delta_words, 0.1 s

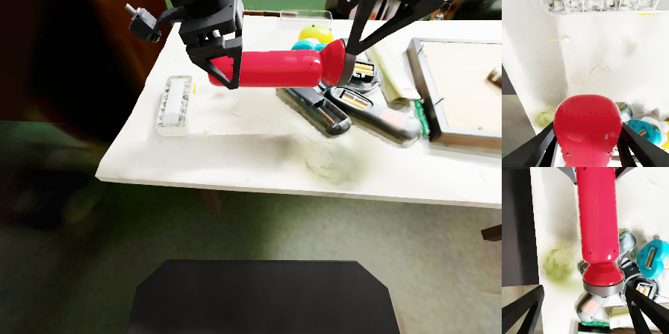R 116 136 276, -26 96 3, 8 -1 100, 84. L -29 218 303, 25 97 -1, 0 2 100, 56. Base. Camera 326, 0 86 51, 100 0 0

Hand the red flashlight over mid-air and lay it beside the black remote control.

R left 5 away 1 tipaway 0 open 1 L right 1 up 1 near 8 cw 1 close 40
